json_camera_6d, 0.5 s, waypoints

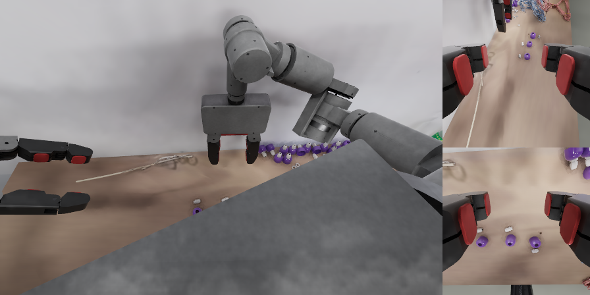R 39 38 764, 1 55 83, 100 -1 -1, 106. L -339 73 517, 77 15 62, 24 83 -50, 106. Base. Head -25 55. Camera 778, -1 -55 -84
{"right": {"position": [0.039, 0.038, 0.764], "rotation": [-0.006, -0.834, 0.551, 1.000, -0.013, -0.008], "gripper": 0.106}, "left": {"position": [-0.339, 0.073, 0.517], "rotation": [0.596, -0.533, -0.600, 0.240, 0.832, -0.501], "gripper": 0.106}, "base": [0.000, 0.000, 0.000], "head": [-0.437, 0.960]}

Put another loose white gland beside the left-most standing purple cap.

{"done": true}
